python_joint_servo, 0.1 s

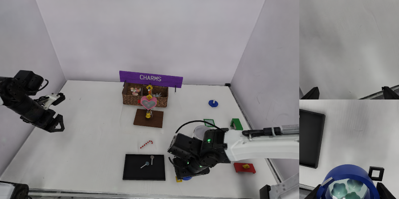R joints 68 86 51 -45 12 54, 137 -153 74, 26 9 -96, 22 -97 -3, 68. L joints -6 71 63 -66 6 15, 249 358 179, 27 -12 -96, -37 -93 2, 84. Camera -163 -11 691, 75 0 -67, 2 -100 2
right.servo_j([1.186, 1.496, 0.895, -0.788, 0.206, 0.947])
right.gripper.move(0.068)
left.servo_j([-0.105, 1.232, 1.106, -1.158, 0.105, 0.254])
left.gripper.move(0.084)

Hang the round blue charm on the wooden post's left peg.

right.servo_j([1.254, 1.401, 0.850, -0.885, 0.209, 0.995])
right.gripper.move(0.054)
left.servo_j([-0.185, 1.177, 1.053, -1.053, 0.176, 0.178])
